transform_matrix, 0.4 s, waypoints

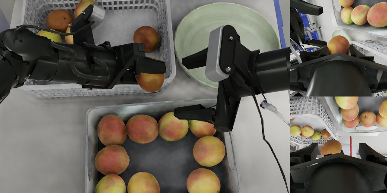R 319 -53 162, 16 79 -59, -99 16 -5, 79. L 351 11 153, 22 -80 -56, 11 59 -80, 41. Camera 3 1 726, 47 2 -88, 1 -100 -2
right matrix: -0.057 -0.986 0.158 0.319 -0.593 0.161 0.789 -0.053 -0.803 -0.049 -0.594 0.162; gripper: 0.079
left matrix: -0.968 0.108 0.224 0.351 -0.120 0.587 -0.801 0.011 -0.218 -0.802 -0.556 0.153; gripper: 0.041

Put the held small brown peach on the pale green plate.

right matrix: -0.021 -0.988 0.156 0.328 -0.518 0.144 0.843 -0.044 -0.855 -0.063 -0.515 0.181; gripper: 0.080
left matrix: -0.986 0.059 0.155 0.337 -0.103 0.511 -0.854 0.003 -0.130 -0.858 -0.497 0.153; gripper: 0.036
